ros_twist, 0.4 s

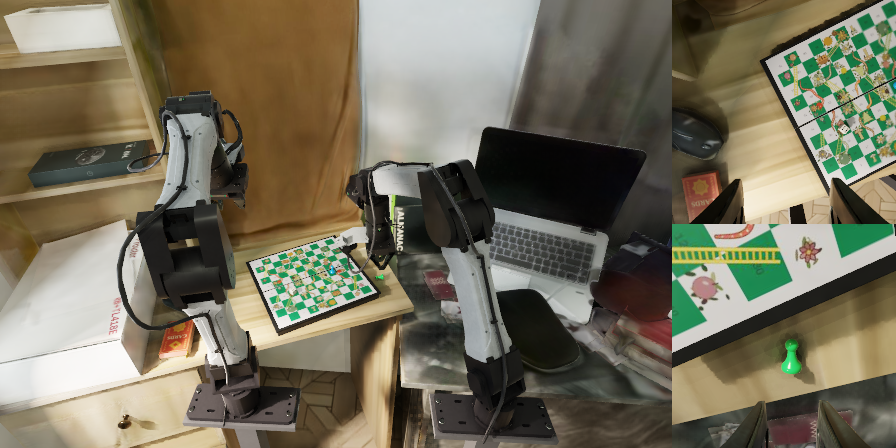R 359 -37 63, 6 -8 -100, 99 11 5, 26. L 272 280 288, 40 2 -91, 5 -100 0, 43. Camera -407 3 714, 82 7 -57, 7 -100 -3

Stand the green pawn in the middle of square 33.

right_twist: {linear: {x: 0.000, y: 0.001, z: -0.018}, angular: {x: -0.03, y: 0.04, z: 0.02}}
right_gripper: {position: 0.025}
left_twist: {linear: {x: 0.002, y: 0.000, z: 0.001}, angular: {x: 0.00, y: 0.01, z: 0.00}}
left_gripper: {position: 0.044}
